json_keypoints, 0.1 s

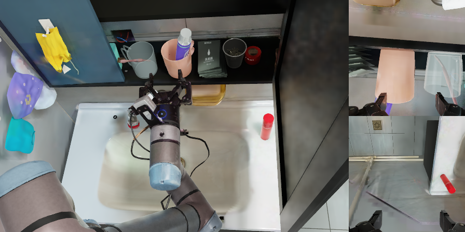R 371 -367 427, 50 0 -87, 2 100 1, 88. L 555 162 406, 100 7 4, -7 100 -5, 77. Camera -1 -8 1181, 47 15 -87, 7 -99 -13
{"right": {"points": [311.0, -366.6, 531.3, 369.5, -420.8, 426.7, 371.6, -313.3, 427.4]}, "left": {"points": [435.6, 153.1, 400.8, 551.7, 210.0, 403.5, 558.5, 113.8, 408.6]}}

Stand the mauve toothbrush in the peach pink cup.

{"left": {"points": [434.3, 170.8, 394.2, 547.8, 227.6, 404.7, 557.0, 143.3, 414.6]}}
